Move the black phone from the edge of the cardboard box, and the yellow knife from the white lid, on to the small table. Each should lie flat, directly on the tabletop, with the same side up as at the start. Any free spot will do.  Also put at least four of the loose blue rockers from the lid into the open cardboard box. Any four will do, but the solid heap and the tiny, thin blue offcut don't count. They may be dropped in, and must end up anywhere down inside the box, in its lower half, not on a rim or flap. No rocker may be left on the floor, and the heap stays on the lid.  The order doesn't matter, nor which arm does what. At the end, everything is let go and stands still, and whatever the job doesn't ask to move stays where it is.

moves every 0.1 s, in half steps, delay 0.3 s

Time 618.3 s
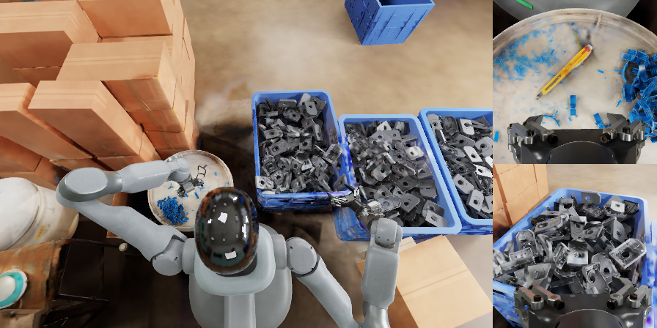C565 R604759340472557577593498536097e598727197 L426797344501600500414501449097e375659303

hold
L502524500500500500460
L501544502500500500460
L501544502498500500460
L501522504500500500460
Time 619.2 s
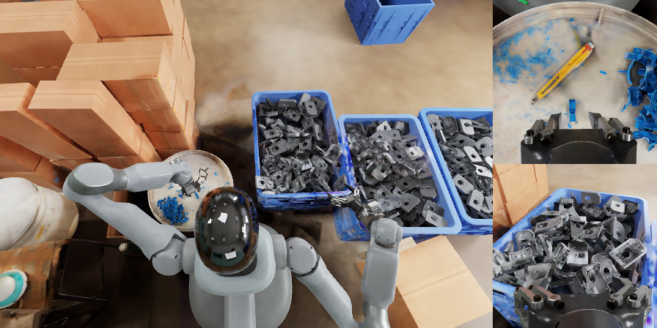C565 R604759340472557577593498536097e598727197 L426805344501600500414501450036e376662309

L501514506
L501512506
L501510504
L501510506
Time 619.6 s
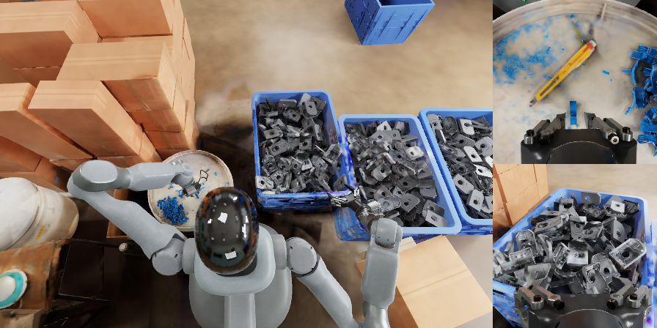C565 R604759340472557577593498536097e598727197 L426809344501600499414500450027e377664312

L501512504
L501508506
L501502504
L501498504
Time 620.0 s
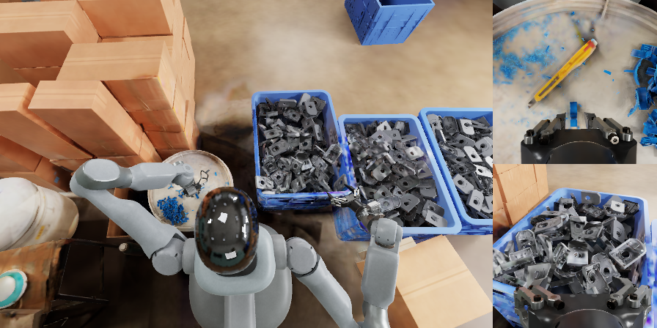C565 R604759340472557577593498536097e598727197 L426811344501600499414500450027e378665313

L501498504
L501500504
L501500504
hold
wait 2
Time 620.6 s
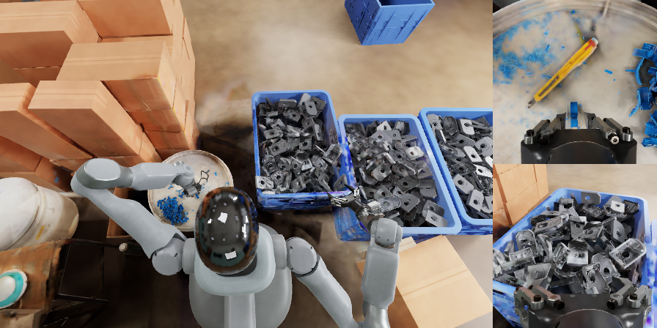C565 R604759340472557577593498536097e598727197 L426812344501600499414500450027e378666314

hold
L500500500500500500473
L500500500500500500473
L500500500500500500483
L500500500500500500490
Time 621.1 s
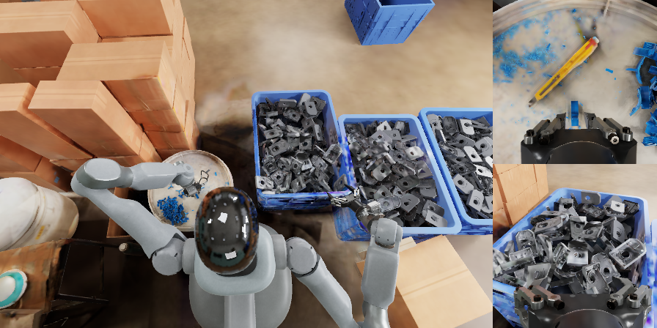C565 R604759340472557577593498536097e598727197 L426812345501600499414500450022e378666314

L500500500500500500490
L500500500500500500490
L500460500
L500422500
L502406500
L501408496
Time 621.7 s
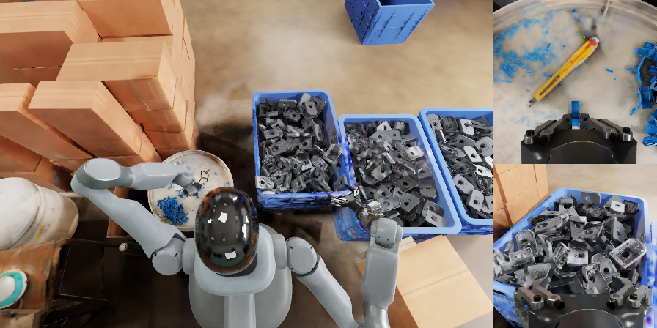C565 R604759340472557577593498536097e598727197 L426810345501600499414500449010e377665313

L501448496
L500486498
L500502492
L499502494
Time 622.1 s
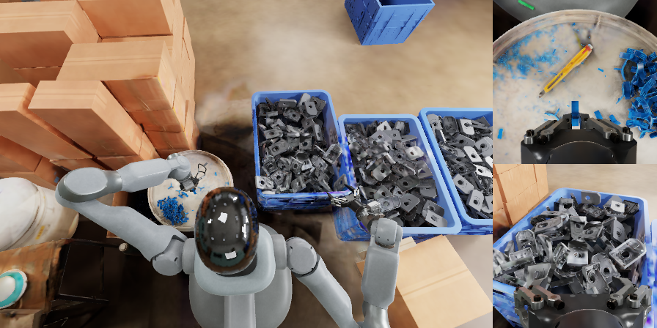C565 R604759340472557577593498536097e598727197 L426793346501600500414500449010e375657302

L499502494
L499502494
L499500496
hold
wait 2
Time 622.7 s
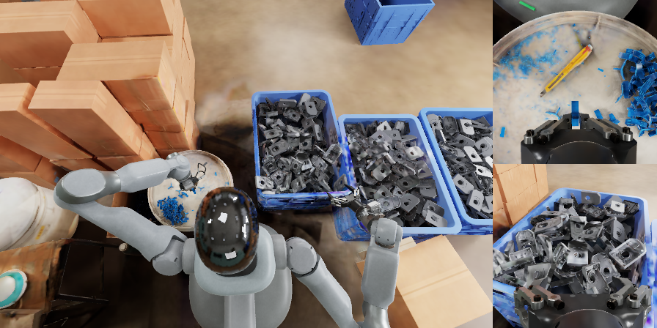C565 R604759340472557577593498536097e598727197 L427792345501600500414501450010e375657301

L494502501e500498498
L472504504500492502490e498494491
L444506509500482502490e496490481
L417506513500474502490e495486470
L390506511497468503490e492484463
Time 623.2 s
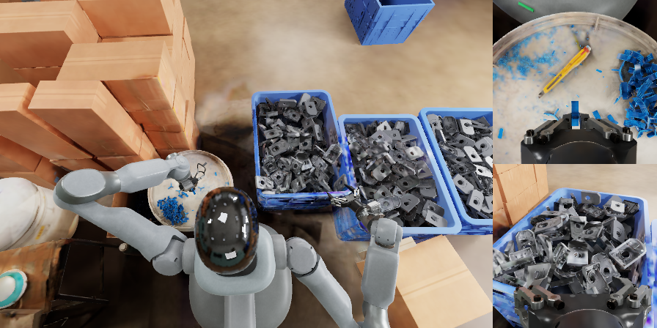C565 R604759340472557577593498536097e598727197 L425793344501600499414500449010e375656300

L371506506499464504490e491484459
L356504501501460502490e491484453
L347504486500456500490e492484449
L341502476502454500490e492488449
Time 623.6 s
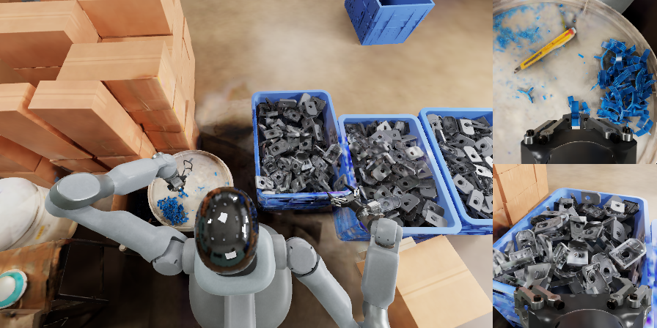C565 R604759340472557577593498536097e598727197 L407794345499600497425497434010e374654294

L344500465503454503490e492490449
L353498454503456503490e491492451
L366498449504460501490e492496455
L383498449504466501490e493498459
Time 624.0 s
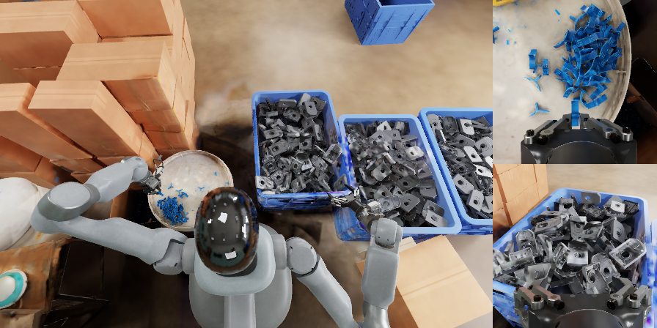C565 R604759340472557577593498536097e598727197 L377795341500600497449498414010e372651284

L405498451502472500490e493500468
L431498463502478500490e495500476
L456498479502488500490e497500485
L481498493e499500494
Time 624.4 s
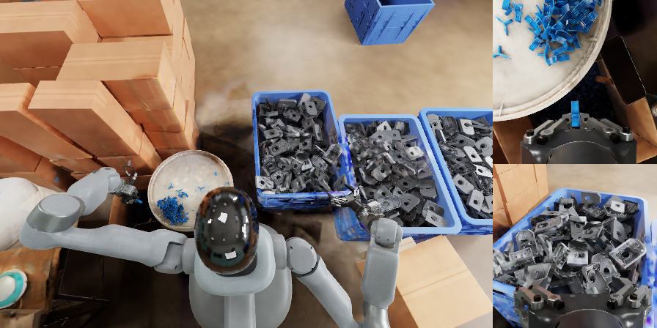C565 R604759340472557577593498536097e598727197 L353795330501600499473499404010e370650275

L493498502
L497498503
L497498503
L497498503
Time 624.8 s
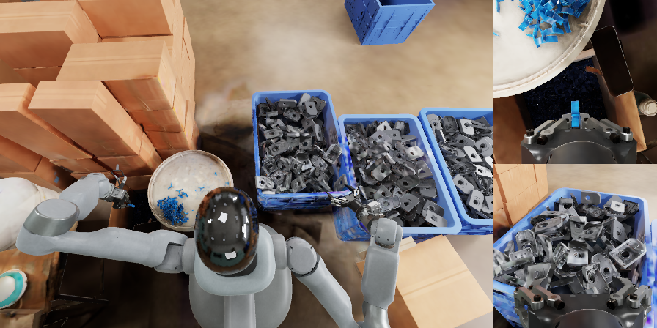C565 R604759340472557577593498536097e598727197 L346795325501600499481500402010e370650273

L497498503
L497498503
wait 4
L500490500500500500517
L500480500500500500517
L498486500500500500514
L501498496
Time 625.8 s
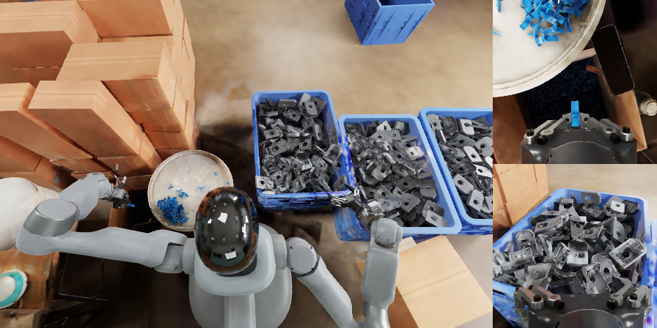C565 R604759340472557577593498536097e598727197 L346794326501600500481500402011e370650272

L501502496
hold
hold
hold
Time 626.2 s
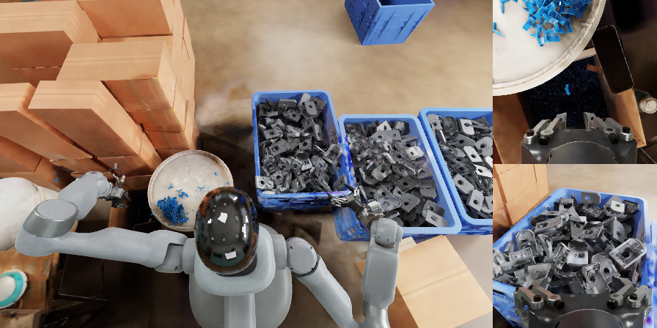C565 R604759340472557577593498536097e598727197 L345792326501600500481501402026e371648272

hold
hold
hold
hold
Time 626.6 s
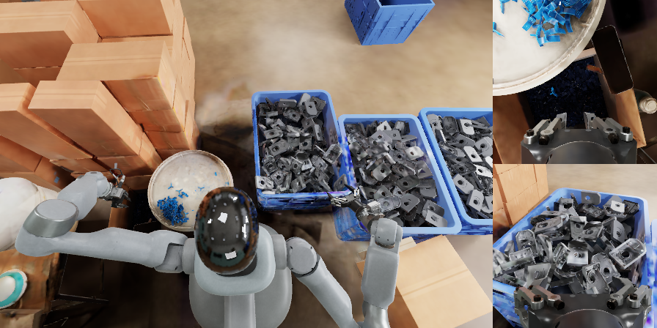C565 R604759340472557577593498536097e598727197 L345792326501600500481501402026e371648272

L506496510501500502500e506494508
L523488542503502505500e523482534
L554480583505506505500e543472570
L589486610505510505500e559472596
L625508614501514502500e569482617
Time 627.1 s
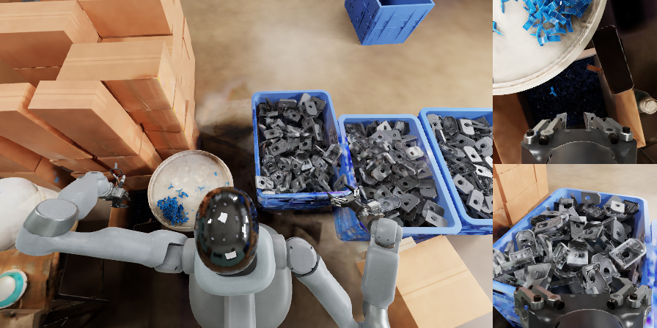C565 R604759340472557577593498536097e598727197 L346792327500600501481501402026e373647274

L655532599498518500500e573498624
L664550570495518497500e571510616
L649554540493516494500e560518593
L599538517495510495500e537516558
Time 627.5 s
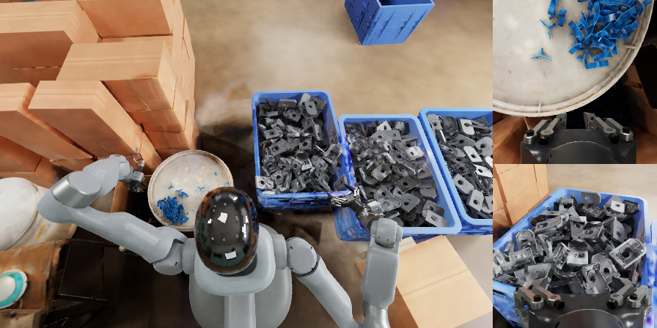C565 R604759340472557577593498536097e598727197 L366791349497600503476503403026e384643293

L540516503e515506522
L508504502
hold
hold
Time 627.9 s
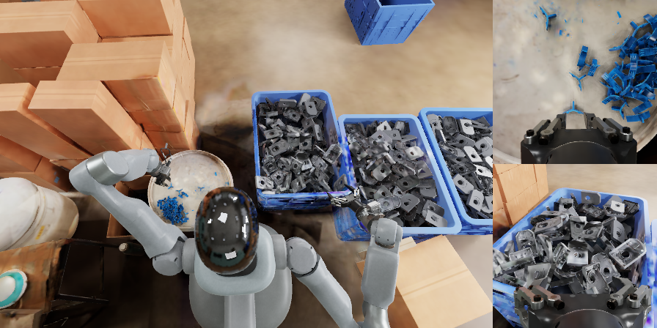C565 R604759340472557577593498536097e598727197 L390799357501600500468500405026e394646310

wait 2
L502518500
L502534500500502500500
L500536498
L500528502
L500522502502502500500
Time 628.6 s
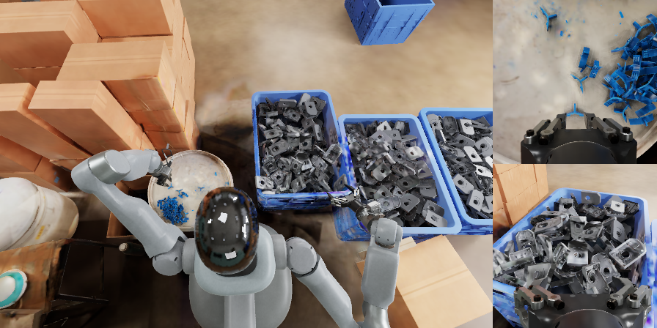C565 R604759340472557577593498536097e598727197 L391802357501600500467500406026e395647312

L500516502
L502514500
L502514500
L500512502
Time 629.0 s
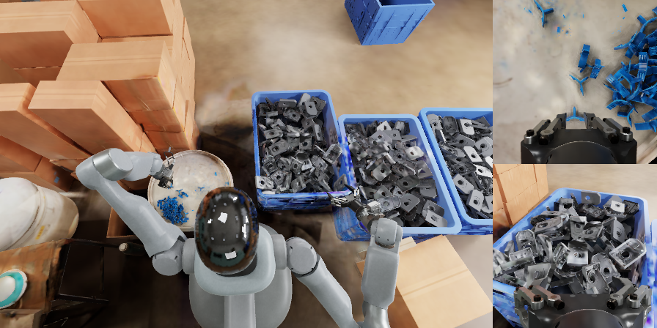C565 R604759340472557577593498536097e598727197 L391808357500600500466501406026e394651315

L499510504
L499512504
L500508502
hold
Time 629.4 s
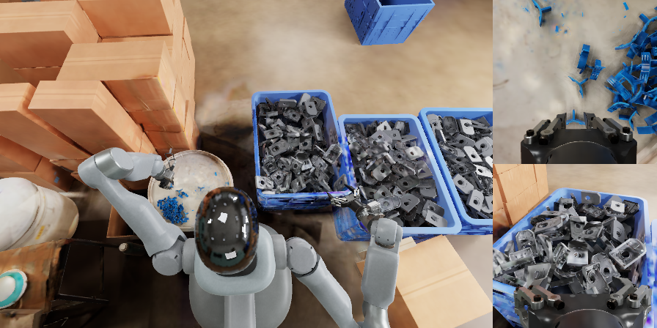C565 R604759340472557577593498536097e598727197 L391810356501600500466500406026e393652317

hold
hold
hold
L500500502500502500473
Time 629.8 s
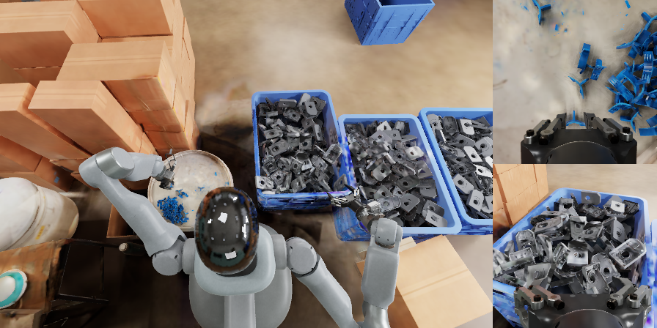C565 R604759340472557577593498536097e598727197 L391812356501600500466500406026e393653317

L500500502500502500473
L501500502500500500484
hold
hold
hold
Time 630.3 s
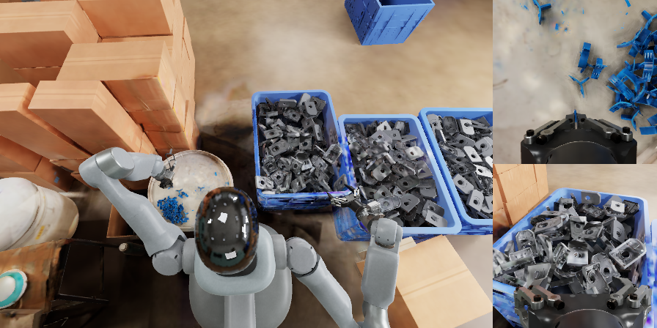C565 R604759340472557577593498536097e598727197 L391812356500600500465500406002e393653317

L500452500
L500406500
L499430504
L499482496
L499504487
L499502494
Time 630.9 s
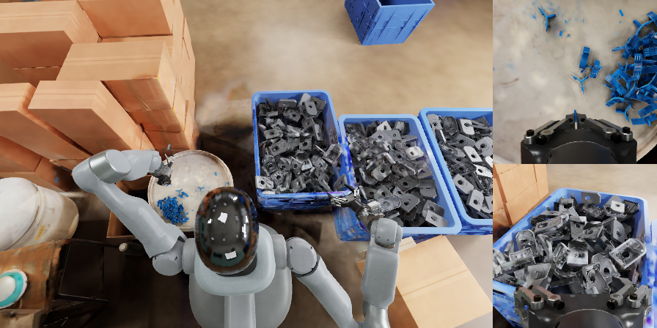C565 R604759340472557577593498536097e598727197 L391801358500600501465501406002e395647312

L499502494
L501502496
hold
hold
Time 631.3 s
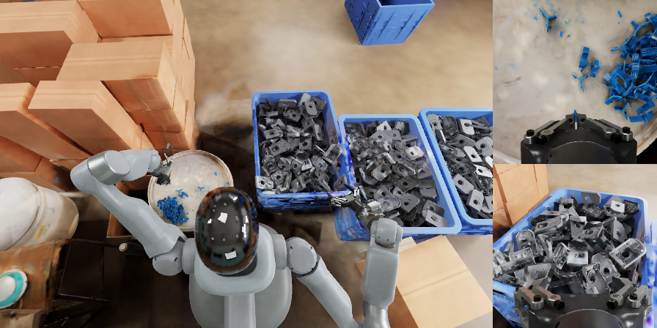C565 R604759340472557577593498536097e598727197 L391800357500600501465501406002e395646310

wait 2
L482496496500496500498e492498492
L435486487501484502498e474494469
L378476469505470505498e452492441
L345476444505458505498e439494422
L339488416503454503498e431504411
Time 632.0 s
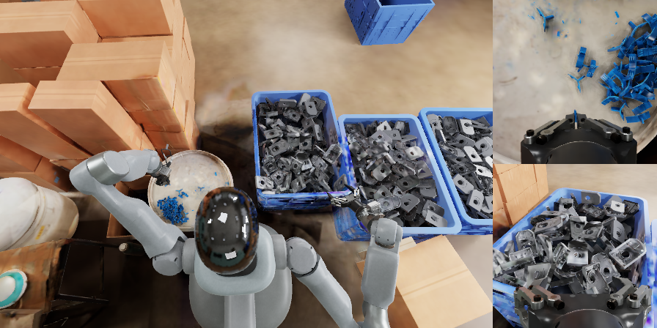C565 R604759340472557577593498536097e598727197 L388799355501600500468500405002e393646308

L357502400502454500498e433512410
L388516393499460498498e441520420
L423520408497468495498e453520437
L456516442499480496498e472516461
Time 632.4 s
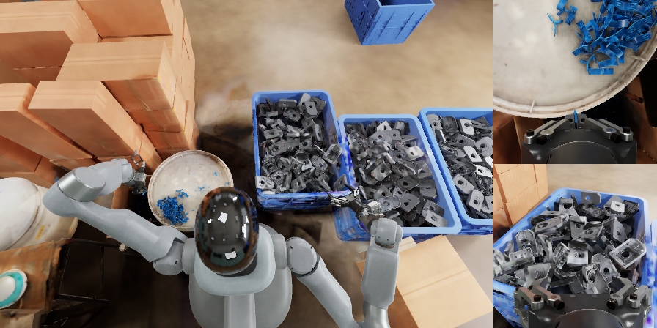C565 R604759340472557577593498536097e598727197 L359797341498600502496502400002e381646294

L482504481500492498498e490506483
L494498501
L495498505
L497498503
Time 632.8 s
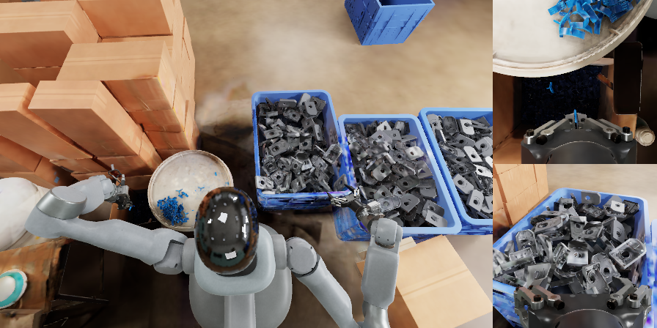C565 R604759340472557577593498536097e598727197 L347800325501600500516500401002e373649282

L497498503
L499498504
L497498503
hold
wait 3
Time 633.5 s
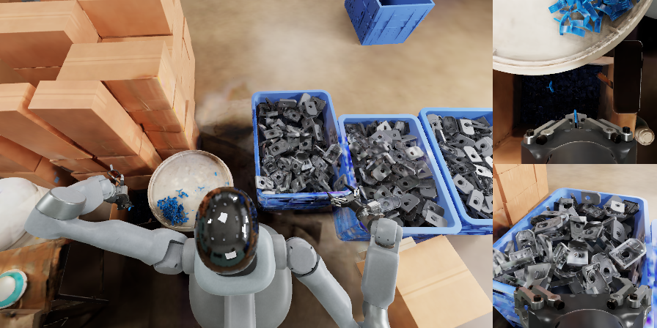C565 R604759340472557577593498536097e598727197 L346800325501600500516500401002e372649282

L502490500500502500525
L500480500500502500525
L499486498500500502519
L501498494500498500505
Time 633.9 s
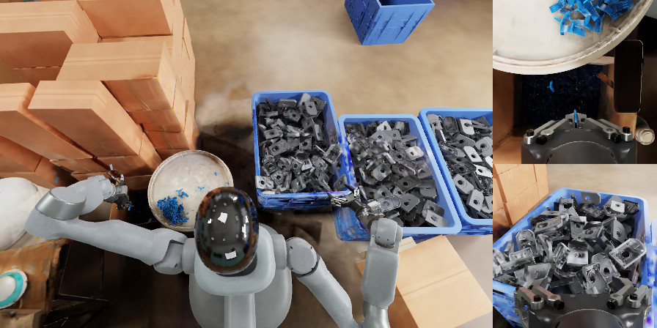C565 R604759340472557577593498536097e598727197 L346800326501600500516500401004e373649282

L503502495
hold
hold
L501502496
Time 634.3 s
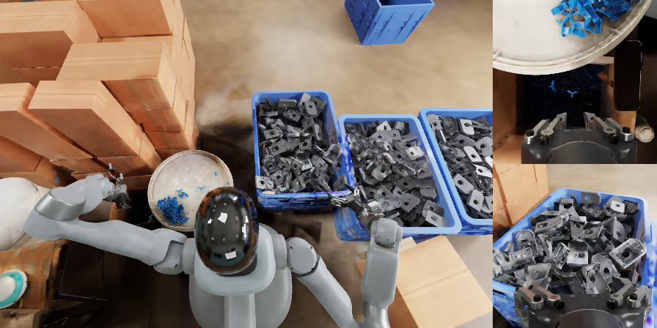C565 R604759340472557577593498536097e598727197 L346797326501600501516501401026e374648281

hold
hold
hold
hold
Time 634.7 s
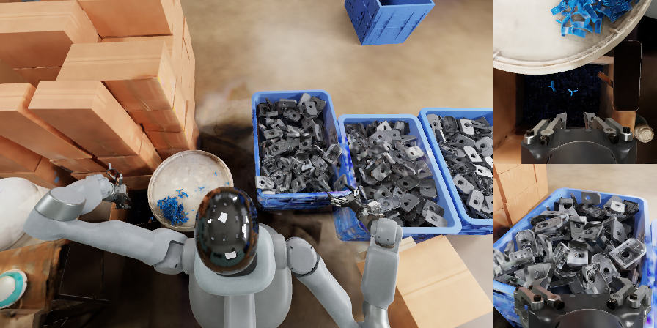C565 R604759340472557577593498536097e598727197 L346797326501600501516501401026e374647281

L509496513500504502500e508496510
L535486543503510505500e526484529
L573476583505520505500e551472555
L616480600503530503500e570470578
L654498596501536502500e583476592
L678518573498538500500e588488595
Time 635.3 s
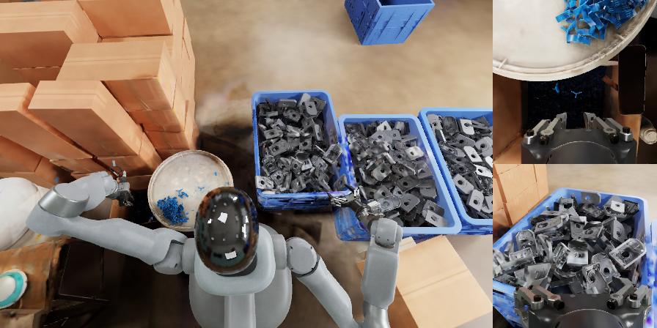C565 R604759340472557577593498536097e598727197 L350795332499600502512502401026e378646285

L681532541493536496500e583498590
L653534514493530496500e569506572
L597526500495520497500e545506544
L538512495496508499500e518504519
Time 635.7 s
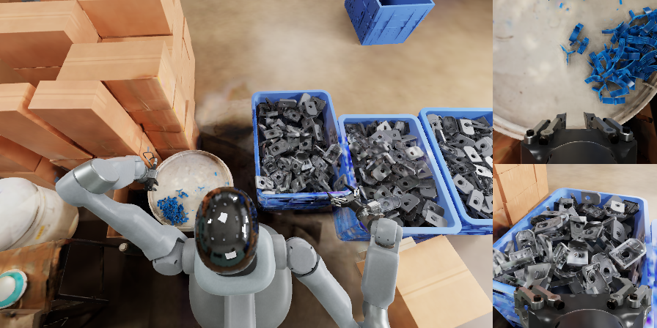C565 R604759340472557577593498536097e598727197 L381796350499600504488503401026e393641302

L508504500
hold
hold
hold
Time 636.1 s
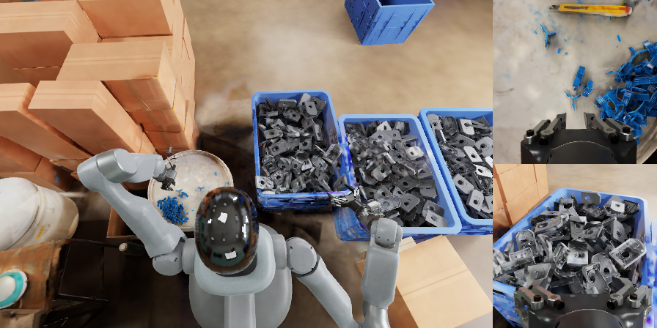C565 R604759340472557577593498536097e598727197 L398800351501600500477501403026e402642311

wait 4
L500518500
L502532499500496500500
L502534499
L502528500500496500500
L501522502
L501518502500496498500
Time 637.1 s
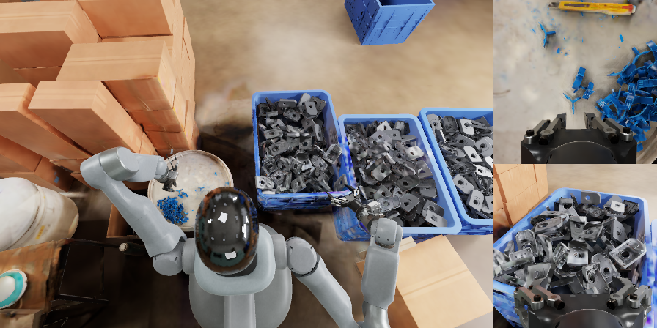C565 R604759340472557577593498536097e598727197 L398804350501600500478500403026e401645314

L501514502
L500512502
L501512502502498500500
L500512502
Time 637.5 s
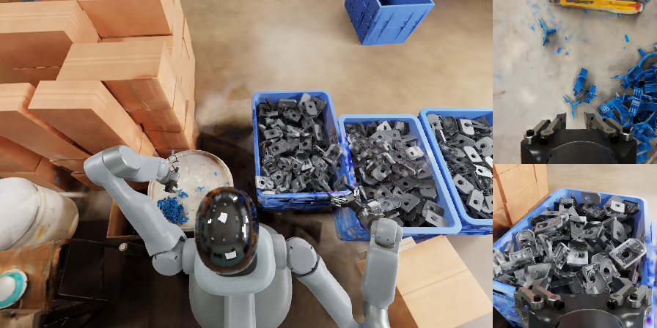C565 R604759340472557577593498536097e598727197 L399808350501600500480500402026e401648317

L502512500
L502508500
hold
L499500504
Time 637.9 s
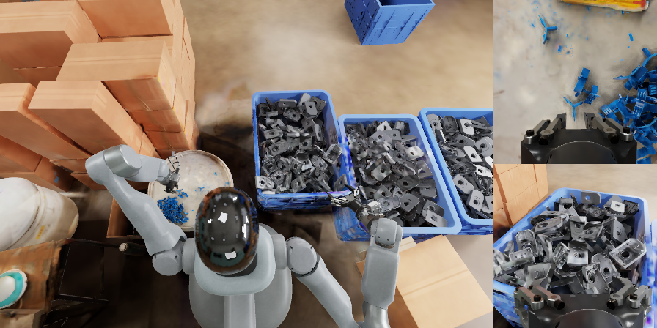C565 R604759340472557577593498536097e598727197 L399811350500600500481500402026e400649318

hold
hold
hold
hold
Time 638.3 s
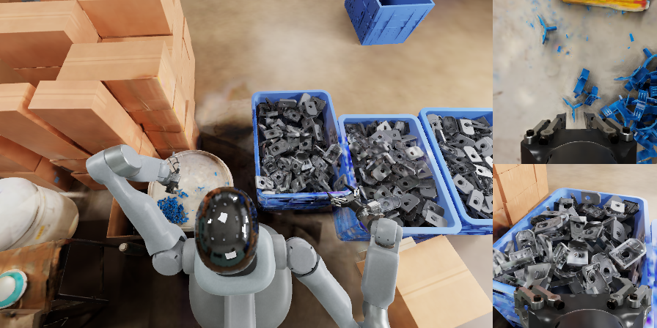C565 R604759340472557577593498536097e598727197 L399812350501600500481500402026e400650319

L500500500500498500473
L500500500500498500473
L500500500500500500484
hold
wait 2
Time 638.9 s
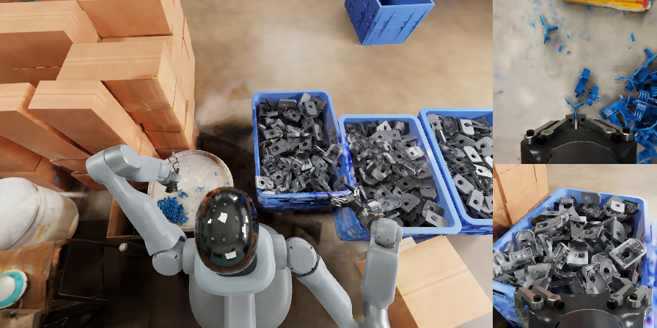C565 R604759340472557577593498536097e598727197 L399812350501600500482501402002e400649318

L500454500
L500406500
L499432504
L499482496
L500502490
L499502494
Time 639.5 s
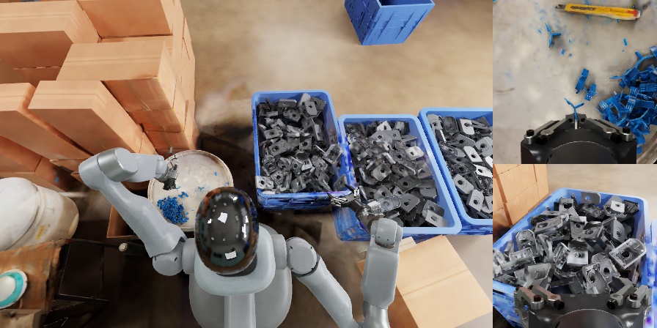C565 R604759340472557577593498536097e598727197 L399801351501600501482501402002e401643312

L499500494
L501500496
L501500496
hold
hold
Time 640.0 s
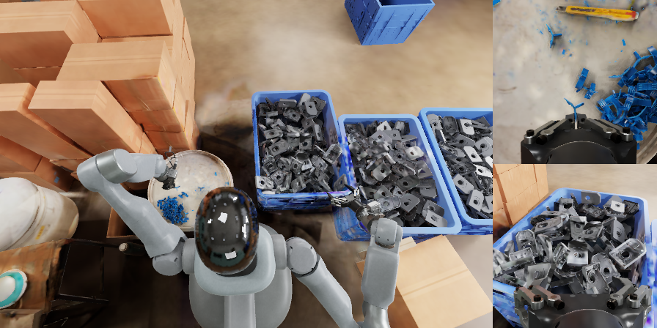C565 R604759340472557577593498536097e598727197 L399800351501600501482501402002e402642311

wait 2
L482496500500496500498e491500494
L430486500503484503498e468498472
L368474495507468506498e437498444
L326472473507458504498e416504420
L314484443506452501498e408514410
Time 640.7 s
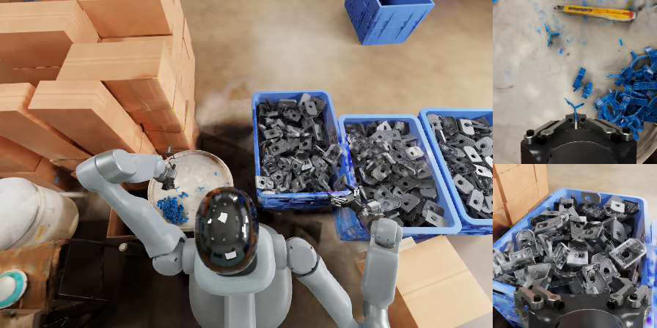C565 R604759340472557577593498536097e598727197 L396799350501600500484501401002e399642308

L329504416500452500498e409526408
L365520404497460497498e419534419
L404526413497468495498e439532436
L444520443497480497498e464522461
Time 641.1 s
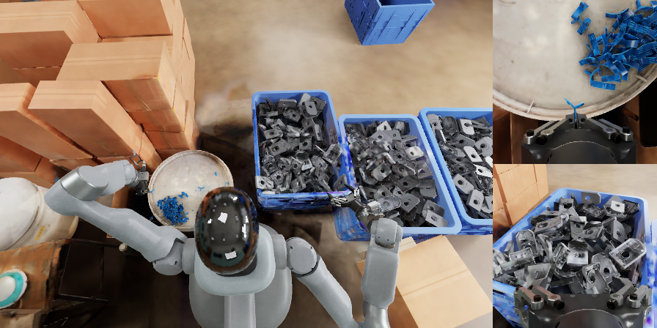C565 R604759340472557577593498536097e598727197 L367795343498600504510504401002e386643295

L476508480500494500498e485510484
L492500500
hold
hold
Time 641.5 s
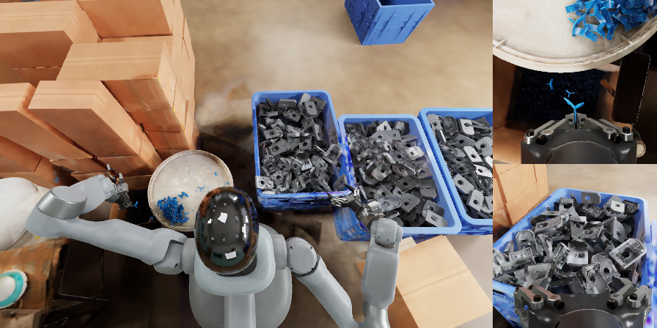C565 R604759340472557577593498536097e598727197 L347800325501600500533500405002e373649282

hold
L500490502500500500525
L500480502500500500525
L500484502500500500519
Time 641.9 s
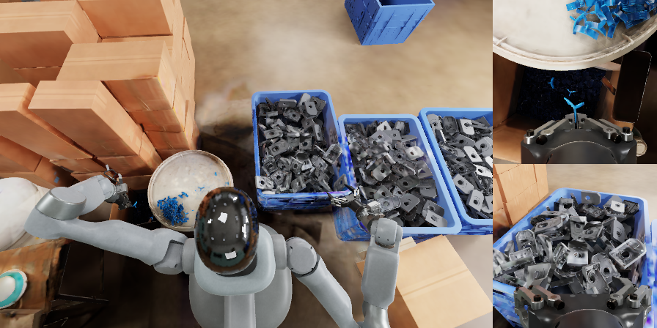C565 R604759340472557577593498536097e598727197 L346800325500600501533500405002e373649282

L500496498500500500505
hold
hold
hold
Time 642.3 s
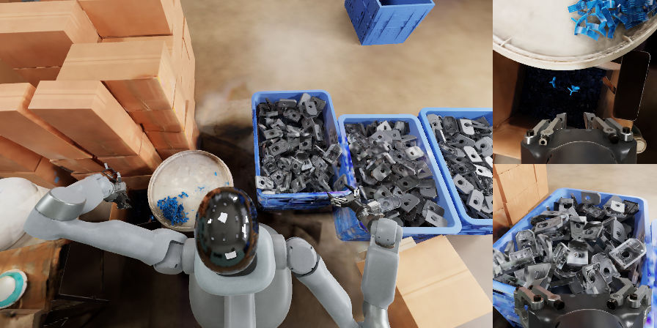C565 R604759340472557577593498536097e598727197 L346797326500600501532501405026e374648281

hold
hold
hold
L505494512502502500500e505496505
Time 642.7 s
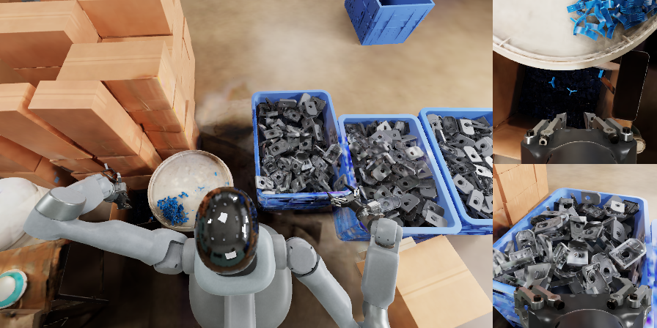C565 R604759340472557577593498536097e598727197 L346797325500600501532501405026e374647281

L524480545503510503500e522484522
L555464587506522508500e545472544
L593458619508534510500e568464561
L637466623506544508500e584466578
L681484613503552505500e598472587
